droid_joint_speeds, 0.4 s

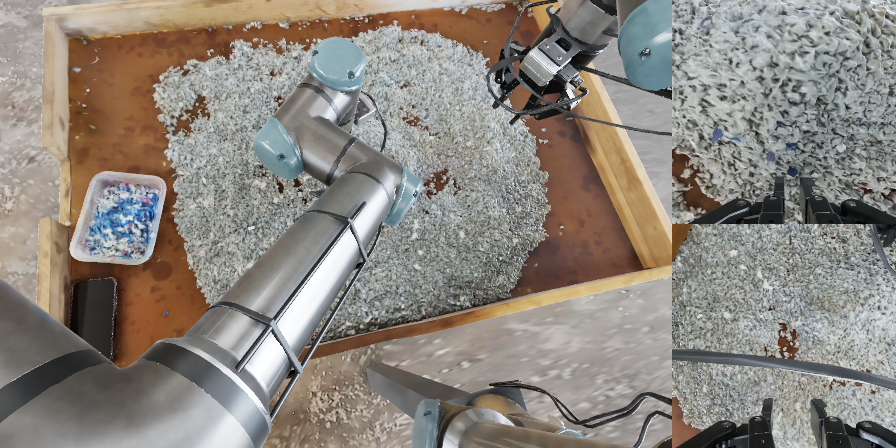R joints 67 -83 93 -100 -90 38, 548 -389 250, 0 0 -100, 87 48 0, 34. L joints 45 -54 84 -120 -90 -159, 586 -87 48, 0 0 -100, -91 -41 0, 16. Camera 252 19 730, 28 -14 -95, -20 -98 9

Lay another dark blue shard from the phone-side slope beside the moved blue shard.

[0.00, 0.00, 0.00, 0.00, 0.00, 0.00, 0.61, 0.00, 0.02, 0.01, -0.03, 0.00, 0.00, 0.82]
